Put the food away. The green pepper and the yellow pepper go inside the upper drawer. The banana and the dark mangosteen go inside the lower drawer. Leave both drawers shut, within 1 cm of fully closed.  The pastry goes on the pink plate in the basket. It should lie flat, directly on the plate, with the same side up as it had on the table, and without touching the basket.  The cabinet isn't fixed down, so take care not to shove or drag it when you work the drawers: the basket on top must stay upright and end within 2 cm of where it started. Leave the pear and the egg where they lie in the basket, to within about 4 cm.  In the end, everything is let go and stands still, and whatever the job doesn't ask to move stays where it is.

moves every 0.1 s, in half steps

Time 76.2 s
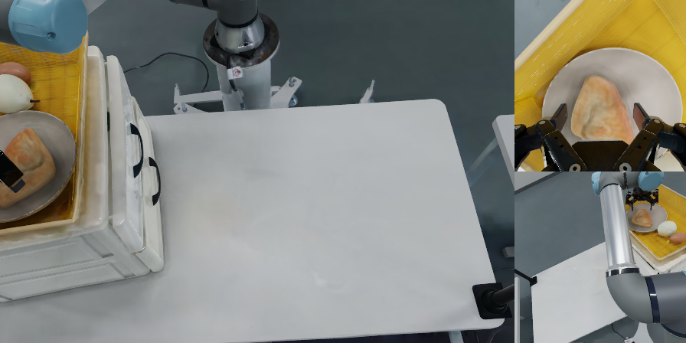C563 R393654332496600492584499446088

R506456508487500508500
R504470506492500506500
R503484503
R502492501
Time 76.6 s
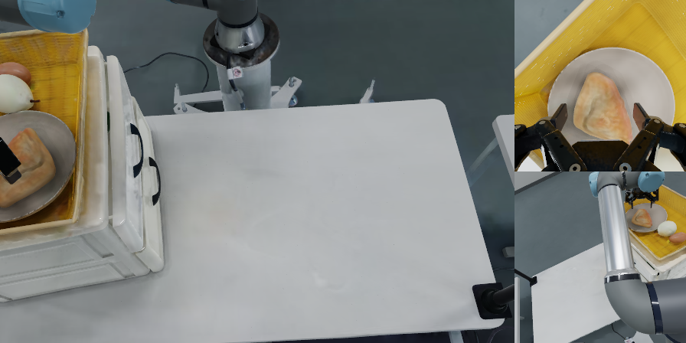C563 R394650333494599488584499446088

R502496501
hold
hold
hold
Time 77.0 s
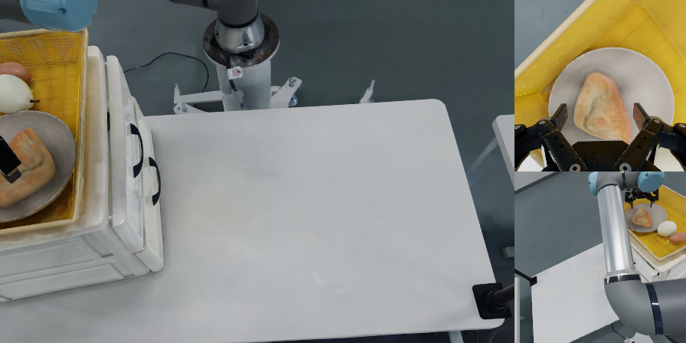C563 R394649333493599487584499446088

hold
hold
hold
hold
